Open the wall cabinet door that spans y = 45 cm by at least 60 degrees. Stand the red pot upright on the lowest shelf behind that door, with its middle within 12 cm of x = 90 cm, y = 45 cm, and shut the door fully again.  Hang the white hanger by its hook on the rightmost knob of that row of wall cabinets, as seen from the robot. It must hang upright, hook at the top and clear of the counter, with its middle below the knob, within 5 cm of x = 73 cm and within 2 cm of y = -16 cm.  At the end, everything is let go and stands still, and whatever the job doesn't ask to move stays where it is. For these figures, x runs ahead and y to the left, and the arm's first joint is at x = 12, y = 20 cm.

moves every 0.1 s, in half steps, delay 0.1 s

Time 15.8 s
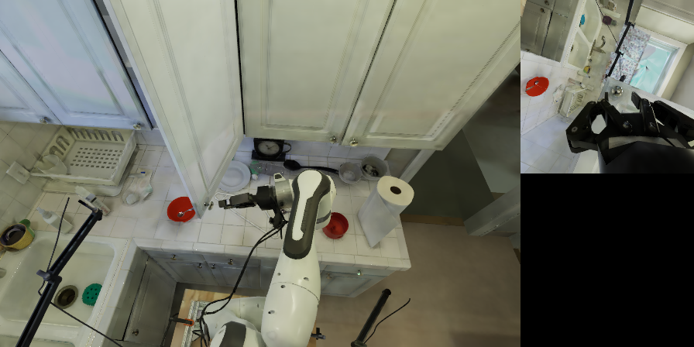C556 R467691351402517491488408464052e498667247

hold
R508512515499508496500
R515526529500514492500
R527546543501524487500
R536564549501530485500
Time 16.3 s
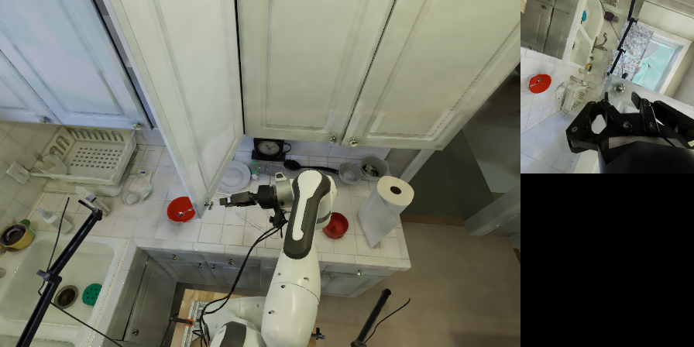C556 R469692355402518498484408464052e498667247

R538566540500528484500
R543572535502528481500
R546576536501530479500
R543574535501530479500
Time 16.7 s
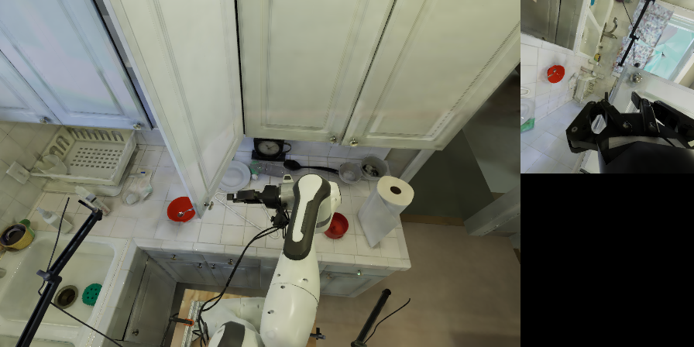C556 R474700363403523511474409467052e497667246

R545576533501530479500
R549578532503530477500
R551578531503528477500
R554578528501528477500
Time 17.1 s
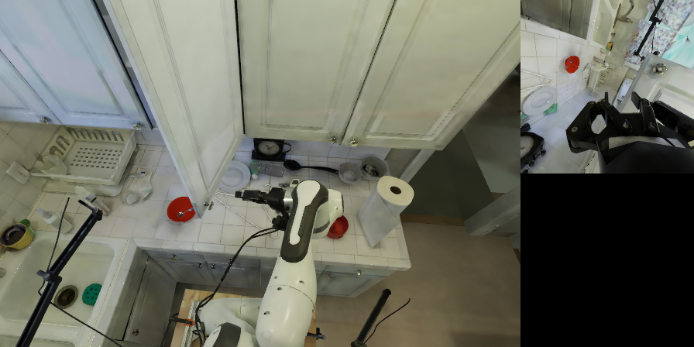C556 R481709370409530528462412471052e494667245

R558580527500528475500
R560582527500528475500
R544562514499520480500
R546562514499518480500
